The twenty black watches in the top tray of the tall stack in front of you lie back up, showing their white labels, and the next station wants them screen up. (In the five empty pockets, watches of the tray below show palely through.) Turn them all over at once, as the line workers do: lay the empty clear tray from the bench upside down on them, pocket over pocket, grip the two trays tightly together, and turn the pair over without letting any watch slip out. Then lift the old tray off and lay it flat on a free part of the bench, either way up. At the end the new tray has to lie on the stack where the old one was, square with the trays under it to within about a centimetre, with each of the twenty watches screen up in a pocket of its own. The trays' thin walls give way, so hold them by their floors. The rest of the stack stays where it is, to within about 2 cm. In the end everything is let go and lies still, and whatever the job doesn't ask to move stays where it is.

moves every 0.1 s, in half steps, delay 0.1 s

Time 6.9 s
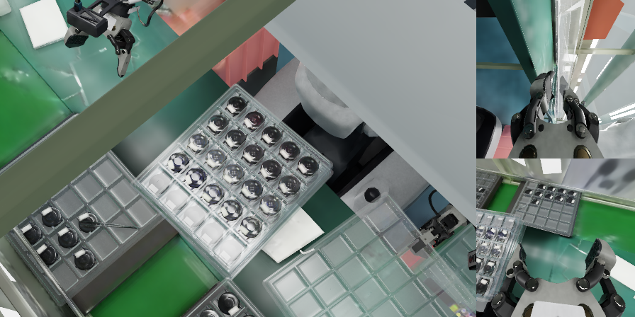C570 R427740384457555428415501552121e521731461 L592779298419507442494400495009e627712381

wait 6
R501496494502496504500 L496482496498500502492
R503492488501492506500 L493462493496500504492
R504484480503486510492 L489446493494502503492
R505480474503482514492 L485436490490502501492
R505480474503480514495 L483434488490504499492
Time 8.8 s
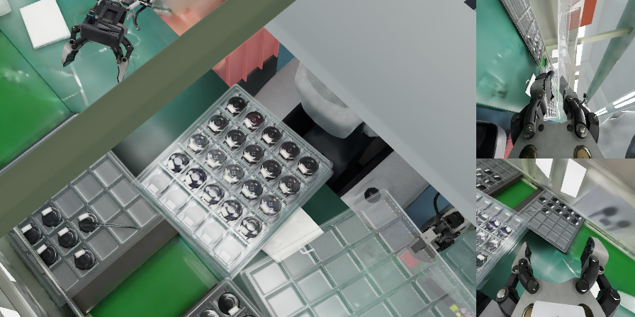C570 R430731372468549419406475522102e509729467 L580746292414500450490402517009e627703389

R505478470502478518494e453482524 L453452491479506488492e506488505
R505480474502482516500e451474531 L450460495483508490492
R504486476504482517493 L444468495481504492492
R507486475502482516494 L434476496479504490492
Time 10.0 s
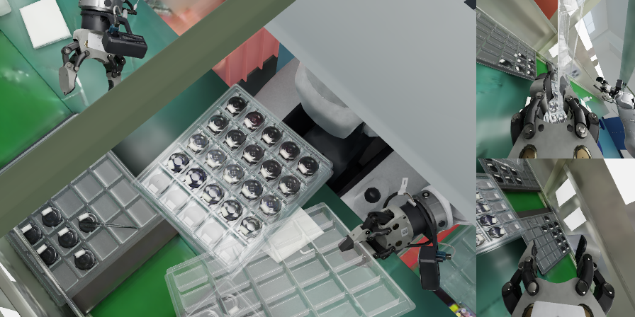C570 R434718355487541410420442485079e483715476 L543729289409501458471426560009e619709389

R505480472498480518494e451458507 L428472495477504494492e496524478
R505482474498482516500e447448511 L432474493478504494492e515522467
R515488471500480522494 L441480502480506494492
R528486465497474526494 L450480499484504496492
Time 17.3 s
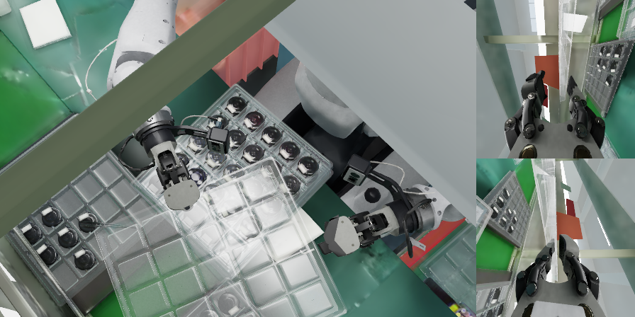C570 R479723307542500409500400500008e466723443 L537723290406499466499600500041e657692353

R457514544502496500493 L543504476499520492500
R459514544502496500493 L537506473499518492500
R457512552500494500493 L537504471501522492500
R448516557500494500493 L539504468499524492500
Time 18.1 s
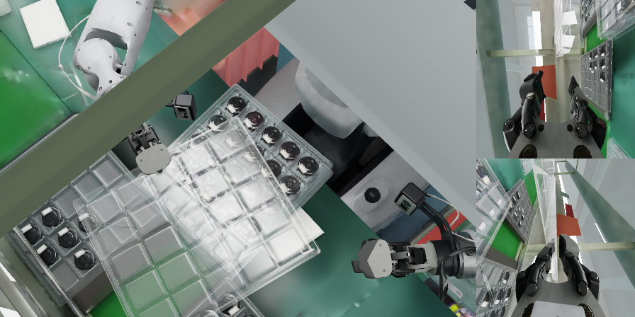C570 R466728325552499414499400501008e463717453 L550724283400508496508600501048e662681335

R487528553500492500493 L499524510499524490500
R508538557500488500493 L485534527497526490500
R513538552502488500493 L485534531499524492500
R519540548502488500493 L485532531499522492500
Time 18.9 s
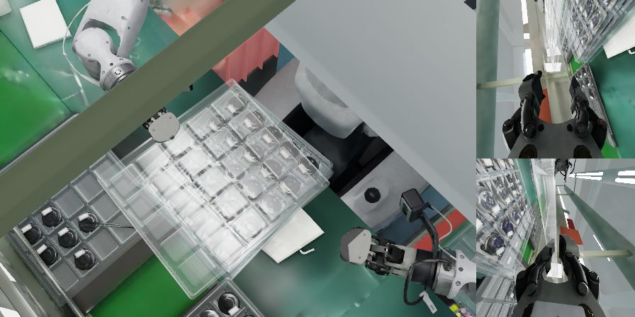C570 R471741346566498425499400502008e464715459 L546736293406521529520598494049e657679315

R524538541500488500493 L483532532497522492500
R530548547502488500493 L480534536495524491500
R525556535502492498493 L478538538495526491500
R518560526500494498493 L478540538495528491500
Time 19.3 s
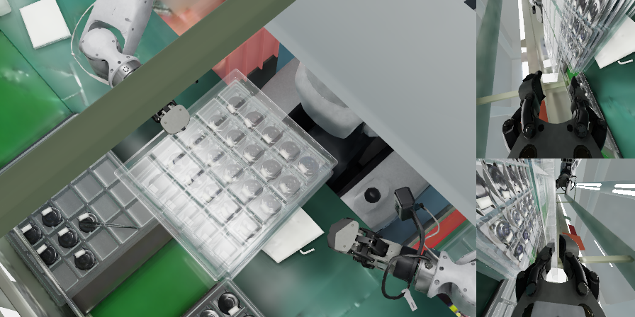C570 R475749354571499430499400501008e466716460 L542742299413527542524596489049e653679306

R512554517500494498493 L483534532495524491500
R505536507e493502485 L484526525495520493500e473516471
R500522498e487494489 L486522523496518496500e479528486
R498516498 L486518517496514496500
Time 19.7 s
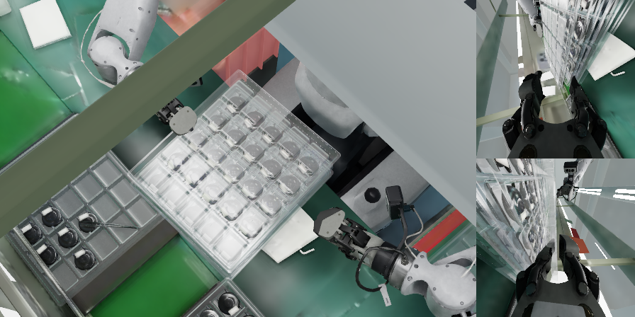C570 R478759357574498432498400501008e467718457 L539749306423533555527594481049e647681298

R498512500 L488514515496510498500
R500508498 L491512511496508498500
R500506500 L493510507498506498500
Re488490499 L493506505500506500500
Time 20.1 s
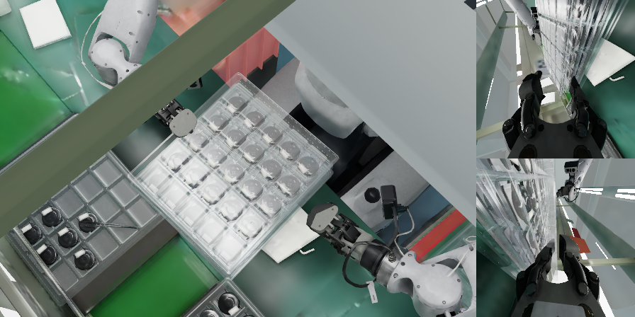C570 R477761357573498432498400501008e465718456 L537752309428536560528593477049e644686297

Re486486499 L495508508498506498500
L493510507498506498500
L495508510498506500500
L495506506
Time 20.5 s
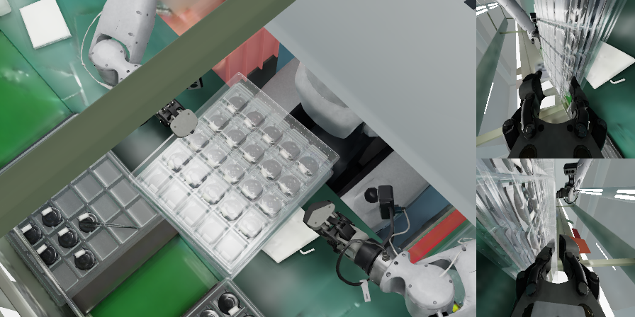C570 R478761357574498433498400501008e464717455 L536754311431537562528593475049e643689297

L498504502
hold
hold
hold
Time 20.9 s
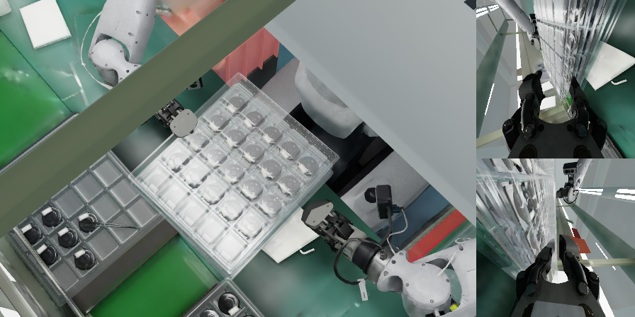C570 R478761357574498432498400501008e464717455 L536754311431537562527593475049e643690298

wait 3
R500506500502502502493
R500510500
R504510502502498502493
R502512502504498502493
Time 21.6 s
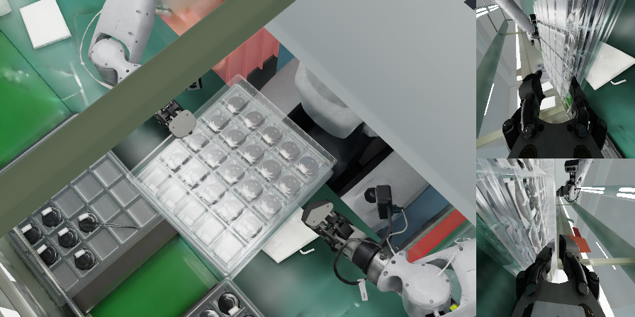C570 R477763357573500431500400500008e464716455 L536754311431537562527593474049e643690298

R502512502504500504493
R502512500e490490499
R504508502e488490497
R500506502
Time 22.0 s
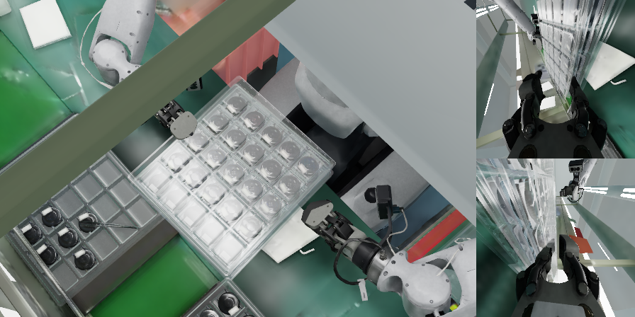C570 R477765357573502432502400499008e463716455 L536754311431537562527593474049e643690298

R498504500
R500504500
R504506500
R504506500
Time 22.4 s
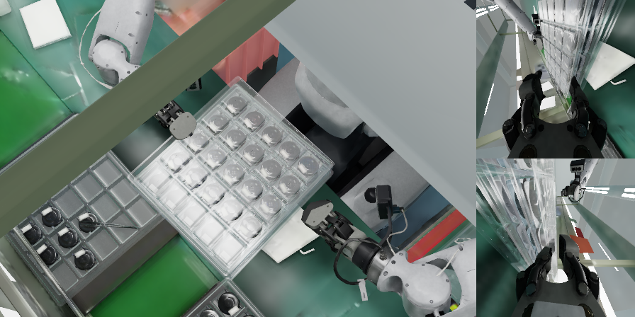C570 R477766357573503431502400498008e462715455 L536754311431537562527593474049e643690298

R504504500
R502506500
R502506500e491494493
R504508500e491494493
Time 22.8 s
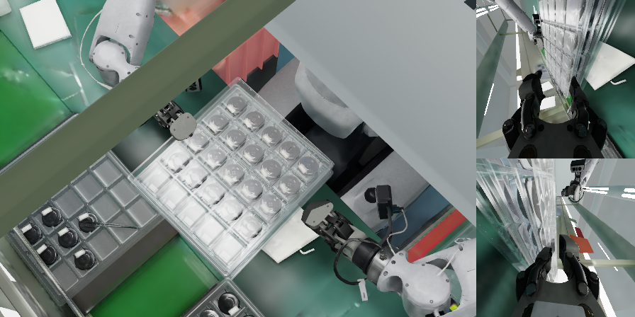C570 R477767357573502431502400499008e463716454 L536754311431537562527593474049e643690298

R502508502
R500508502
R502508502
R502508502
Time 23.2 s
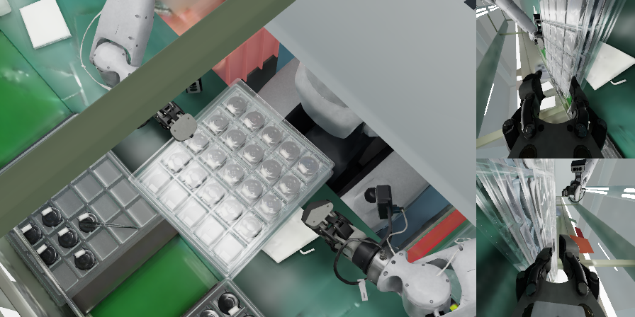C570 R477767357573502431502400499008e462715453 L536754311431537562527593474049e643690298

R502508502
R502508502
R502508502
R500500500
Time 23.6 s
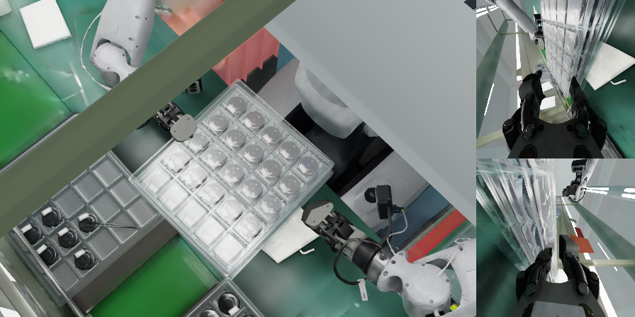C570 R477768357573502431502400499008e462716453 L536754311431537562527593474049e643690298

hold
hold
hold
R502498500504500504514 L493516507504502502500
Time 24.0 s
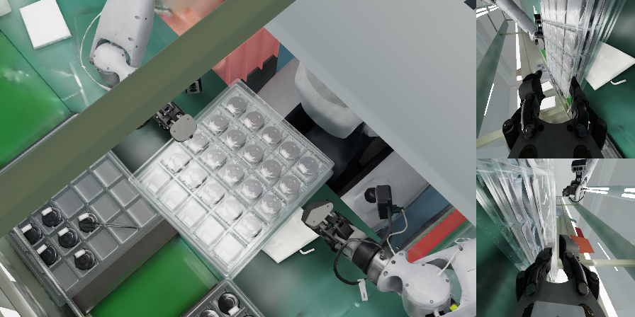C570 R477768357573502431502400499008e461715453 L536754311431537562527593474049e642691298

R502494500505500507500 L487532513509502507500
R502492500513498513508 L480544516513500513500
R504496500520498520500 L476552518515500516500
R506494501522498526506 L476550520515500514500
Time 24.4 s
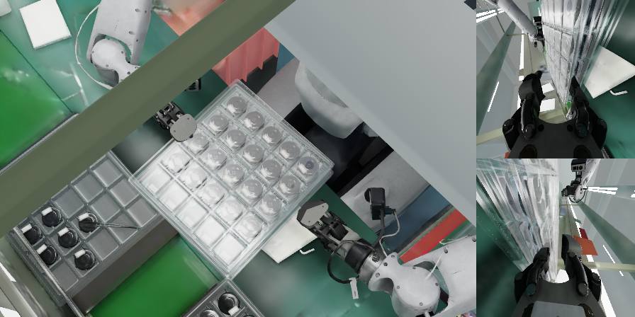C570 R477767356572512432509401491017e460712456 L533761314430529566521596480049e639701302

R506492501524498526507 L476546518513500513500
R499490506518498522508 L479534514509500511500
R493492511513498515505 L479526514507498509500
R482498520507500509500 L483512512505498507500
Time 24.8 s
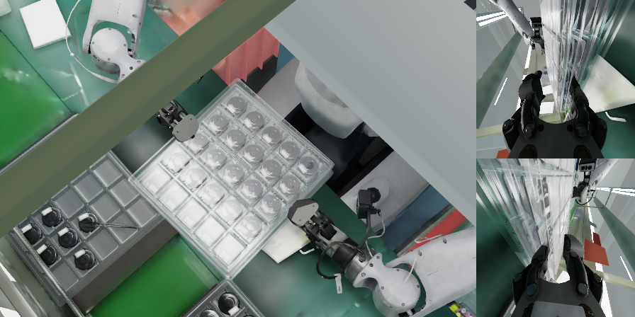C570 R476767357568534436525406477026e457704461 L529770318428517568513599488049e631712306

R475500526 L487508513
R487508533493500491494 L489502507
R499516532487500485494 L491500505
R506520525491500487500 L496498502
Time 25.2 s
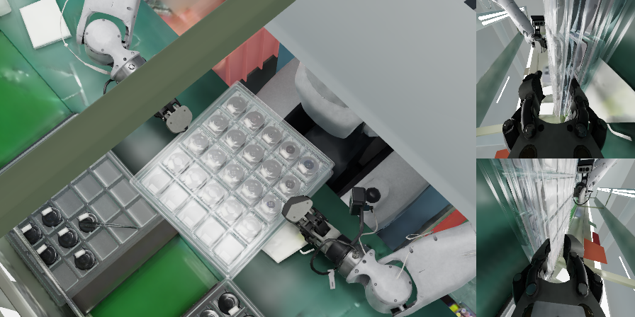C570 R473767362569532435525405479024e457702463 L527771320428515568511599490050e629715308

R508516517491500487491
R509514515489500487492
R511516513491500489495
R511514511493500489500
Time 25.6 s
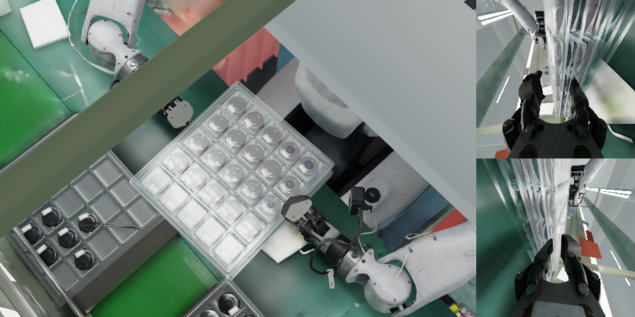C570 R474769366571521433516402487015e458706462 L526772320428515568511599490050e629715308

R509510509495500491500
R505510507497500494500
R506508503493500491500
R504512500489500489500
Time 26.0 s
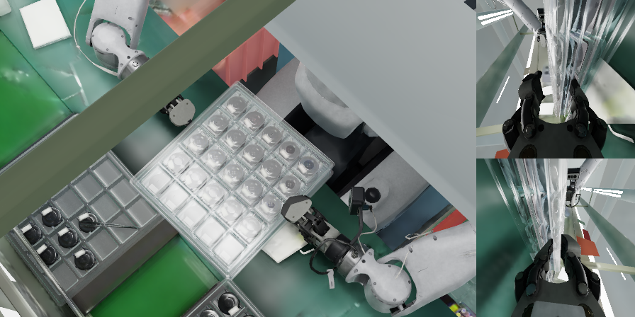C570 R475771367572514432511401491014e460709461 L526771320428515568511599490050e629715308

R504512498491500489500
R502508496497500494500
R502502498
hold
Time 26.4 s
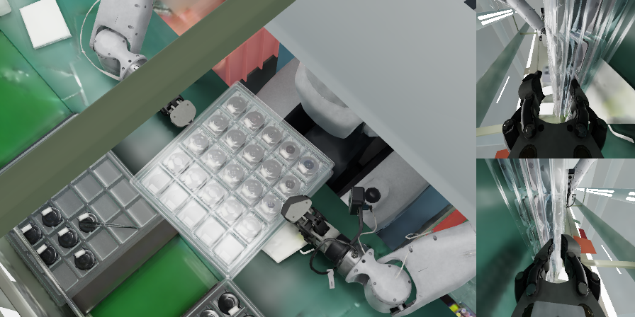C570 R476773367573507432505400495014e461713457 L526771320428515568511599490050e629715308

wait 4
R504500498
R507500495
R507500495
R507500495
R506500497
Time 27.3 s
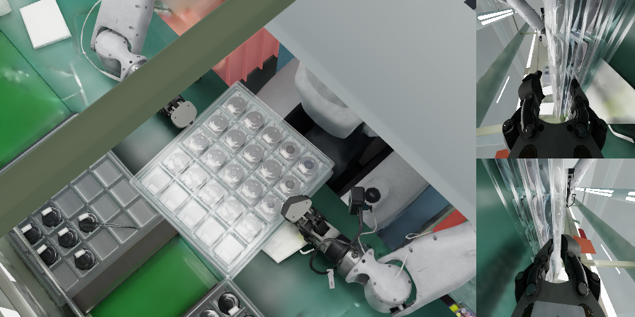C570 R476772367573507432505400496014e461713457 L526771320428515568511599490050e629715308

R506500497
R506502497
R508502497
R509500495
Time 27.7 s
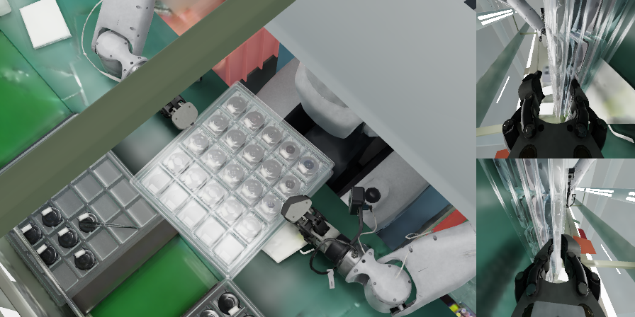C570 R477772366573507431505400496014e462713457 L526771320428515568511599490050e629715308

R508500497
R506500497
R506500497
R509500495
